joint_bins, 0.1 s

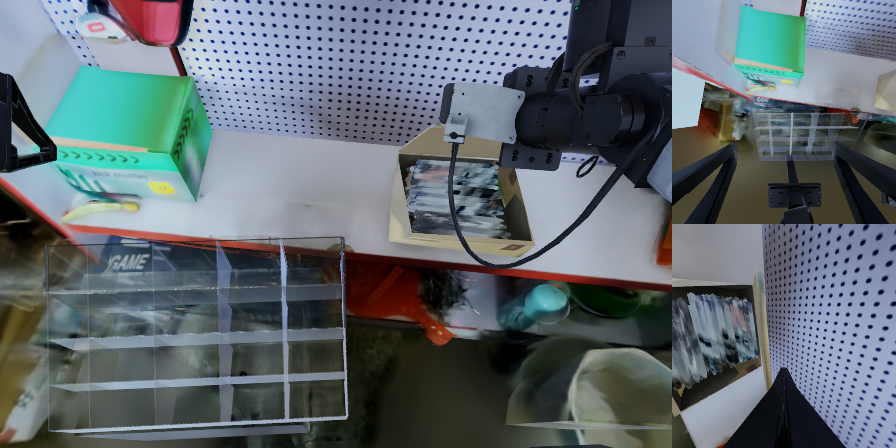R joints -1 81 64 -27 -1 -85, 405 -232 210, 72 1 -69, 69 -10 72, 0. L joints 13 78 98 -83 6 10, 279 275 312, 45 0 -89, 1 -100 1, 98. Camera 56 -3 550, 51 -4 -86, -5 -100 2

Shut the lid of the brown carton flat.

129 126 118 126 127 130 0 128 128 128 128 128 128 255
